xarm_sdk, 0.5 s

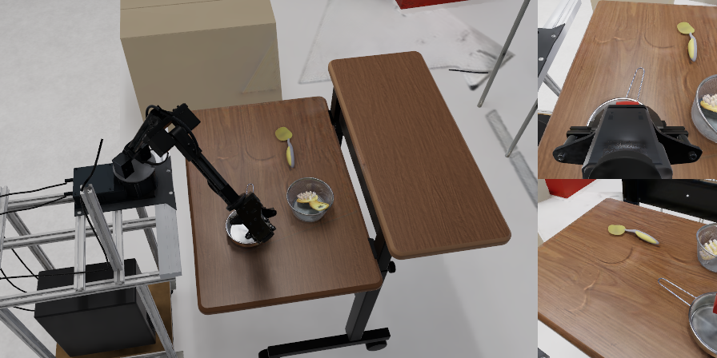R 248 -159 78, -4 74 -67, 100 7 1, 25. Camera 166 -815 1091, 11 59 -80, 98 -19 0
arm.set_servo_cartesian([248.3, -158.6, 77.8, 179.5, -47.8, 94.2])
arm.set_gripper_position(413)

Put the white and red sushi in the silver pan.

arm.set_servo_cartesian([242.0, -166.2, 69.6, 180.0, -46.9, 93.8])
arm.set_gripper_position(0)
